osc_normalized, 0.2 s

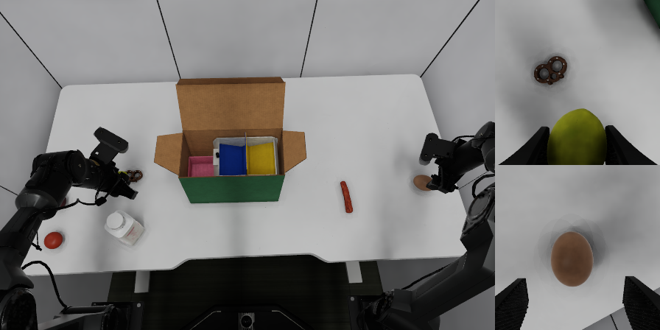R 339 -501 87, 10 0 -99, 87 -48 9, 68. L 305 299 153, 29 -6 -95, -50 -86 -10, 37. Camera 1 -1 880, 42 -1 -91, -1 -100 0

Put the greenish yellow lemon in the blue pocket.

[0.000, 0.000, 0.000, 0.000, 0.000, 0.000, -0.38, 0.018, -0.117, 0.265, -0.029, -0.162, -0.059, 0.39]
